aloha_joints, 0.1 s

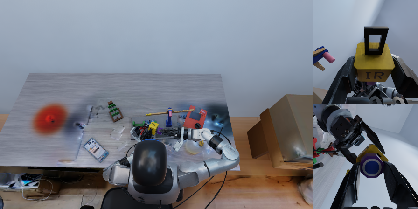R joints -56 -85 62 -21 -35 -37 -31, 214 -29 231, 10 99 -4, -20 6 98, 32. L joints -15 32 -52 -16 -99 -29 -52, 230 12 236, 40 -44 80, -79 28 55, 46. Camera -99 -28 1049, 50 3 -87, 2 -100 -2
[-0.267, 0.550, -0.912, -0.288, -1.720, -0.506, -0.899, 0.56, -0.980, -1.477, 1.085, -0.367, -0.615, -0.648, -0.544, 0.39]

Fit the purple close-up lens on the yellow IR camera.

[-0.269, 0.554, -0.915, -0.291, -1.716, -0.501, -0.897, 0.02, -0.987, -1.483, 1.082, -0.355, -0.607, -0.676, -0.556, 0.00]
